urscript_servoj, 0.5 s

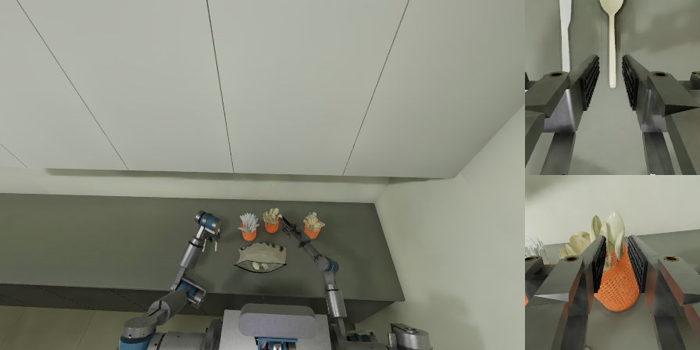R joints 112 -96 -94 -75 43 35 -27, 649 -53 141, 81 50 -30, 39 -85 -36, 23. L joints -119 -93 112 -94 -4 114 -29, 540 341 71, 17 3 -98, 10 -100 -2, 24. Camera -41 18 1283, 67 4 -74, 5 -100 -1
servoj([1.9511, -1.6703, -1.6428, -1.3030, 0.7486, 0.6117, -0.4691]) # right
rq_move(192) # right
servoj([-2.0810, -1.6145, 1.9624, -1.6467, -0.0654, 1.9810, -0.5020]) # left
rq_move(188) # left

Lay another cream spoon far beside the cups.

servoj([2.0040, -1.6729, -1.6537, -1.2131, 0.7594, 0.5814, -0.4840]) # right
rq_move(194) # right
rq_move(183) # left
